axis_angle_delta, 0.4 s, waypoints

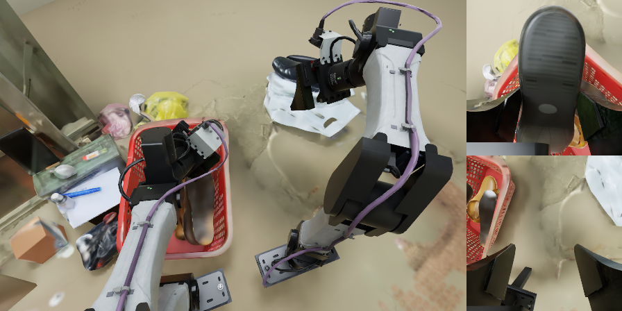R 320 -281 417, 60 28 -75, 18 -96 -22, 86. L 334 29 329, 68 -55 -49, -73 -49 -47, 74. Camera -18 35 895, 46 -16 -88, -33 -95 0

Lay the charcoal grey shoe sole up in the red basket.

right position: 0.1 -0.1 -0.2; rotation: 0.60 0.80 0.01 0.3; gripper: 8.7
left position: -0.3 8.2 -4.5; rotation: -0.02 0.62 0.79 36.3; gripper: 3.3
